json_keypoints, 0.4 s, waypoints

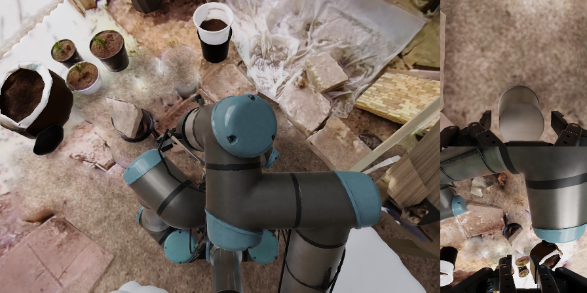R 281 96 614, 29 43 -86, -53 82 22, 30. L 481 -122 17, -1 1 -100, -83 -55 0, 87. Camera 80 -3 1160, 29 1 -96, -1 -100 -1
{"right": {"points": [246.2, 44.7, 716.6, 294.7, 75.2, 608.3, 268.0, 116.3, 619.5]}, "left": {"points": [481.7, -122.4, 136.6, 435.9, -151.3, 16.8, 525.4, -91.8, 16.4]}}

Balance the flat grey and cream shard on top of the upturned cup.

{"right": {"points": [246.0, 44.9, 716.8, 294.7, 75.1, 608.3, 267.5, 116.7, 619.8]}, "left": {"points": [481.6, -122.0, 208.5, 428.6, -133.4, 88.8, 532.8, -108.1, 88.2]}}
